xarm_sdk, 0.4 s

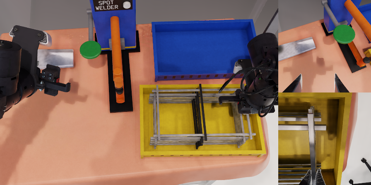R 276 -295 103, 0 -2 -100, -7 -100 2, 5. L 358 166 237, 66 -25 -71, -34 -94 1, 40. Camera 1 -3 868, 41 -4 -91, -8 -100 1
right.set_servo_cartesian([276.3, -295.1, 103.3, 178.8, 0.1, -3.9])
right.set_gripper_position(50)
left.set_servo_cartesian([358.5, 166.4, 237.0, 179.3, -45.1, -19.7])
left.set_gripper_position(412)

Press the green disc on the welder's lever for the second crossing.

right.set_servo_cartesian([277.7, -290.6, 102.1, 180.1, 0.4, -3.6])
right.set_gripper_position(0)
left.set_servo_cartesian([358.4, 166.3, 237.3, 179.3, -45.1, -19.7])
left.set_gripper_position(414)
